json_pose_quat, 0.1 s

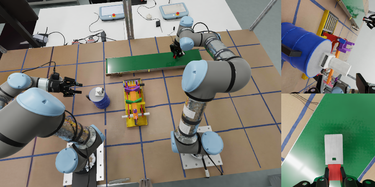R 666 -347 122, -1 0 -100, -82 -57 1, 19. L 408 336 230, -1 -90 -43, 40 -40 83, 56. Camera -36 -11 1019, 42 -3 -91, -11 -99 -2
{"right": {"position": [0.666, -0.347, 0.122], "rotation": [0.001, 0.886, -0.464, -0.003], "gripper": 0.019}, "left": {"position": [0.408, 0.336, 0.230], "rotation": [0.522, 0.828, 0.169, -0.111], "gripper": 0.056}}

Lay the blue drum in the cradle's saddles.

{"right": {"position": [0.666, -0.347, 0.121], "gripper": 0.000}, "left": {"position": [0.409, 0.344, 0.228], "rotation": [0.526, 0.849, 0.033, -0.032]}}
